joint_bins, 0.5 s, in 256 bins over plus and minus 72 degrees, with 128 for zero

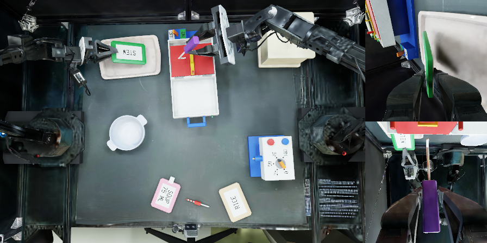R joints -46 10 14 -109 -47 -97, 245 -6 213, -12 85 -51, -99 -14 -1, 20. L joints 84 12 50 96 -59 57, 286 254 76, 9 -86 -50, -4 50 -87, 9. Camera -9 5 871, 7 2 -100, -1 -100 -2

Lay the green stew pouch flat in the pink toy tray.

128 128 128 128 128 128 0 128 130 128 127 128 129 0
